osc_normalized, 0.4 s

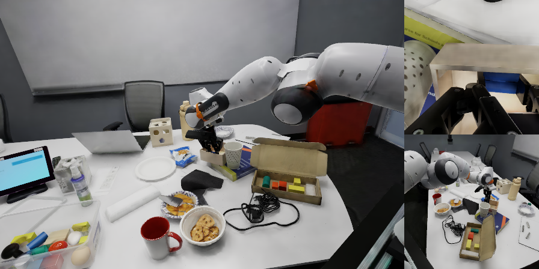R 763 55 79, -4 -18 -98, 93 35 -10, 39. Camera 12 591 615, 77 -49 -42, -56 -82 -8

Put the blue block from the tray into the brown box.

[0.009, 0.000, 0.431, 0.006, 0.005, 0.006, 1.00]
